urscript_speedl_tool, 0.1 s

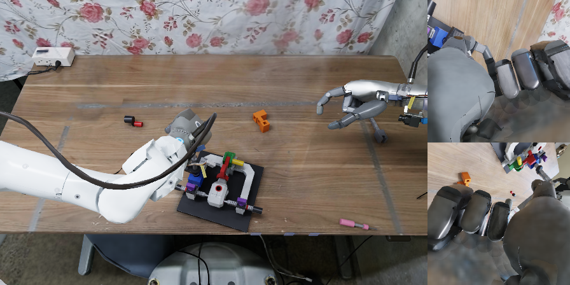R 279 605 464, -66 68 -33, 23 -24 -95, 43, tips -55 -127 240, -53 -180 241, -18 -133 140, 0 -134 138, 15 -145 126. L -75 674 412, -44 87 22, 29 -9 95, 14, tips -58 152 216, -59 175 216, -27 150 121, -12 153 121, 8 162 108. Camera 866, 0 84 55, 100 0 0

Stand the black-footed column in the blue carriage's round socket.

speedl(in_tool([-0.016, -0.005, -0.020, 0.03, 0.00, -0.01]), a=5) # right
rq_move(132) # right
set_thumb([0.000, 0.000, 0.000]) # right
set_index([0.000, 0.000, 0.000]) # right
set_middle([0.000, 0.000, 0.000]) # right
set_ring([0.000, 0.000, 0.000]) # right
set_little([0.000, 0.000, 0.000]) # right
speedl(in_tool([0.000, 0.000, 0.000, 0.00, 0.00, 0.00]), a=5) # left
rq_move(255) # left
set_thumb([0.000, 0.000, 0.000]) # left
set_index([0.000, 0.000, 0.000]) # left
set_middle([0.000, 0.000, 0.000]) # left
set_ring([0.000, 0.000, 0.000]) # left
set_little([0.000, 0.000, 0.000]) # left
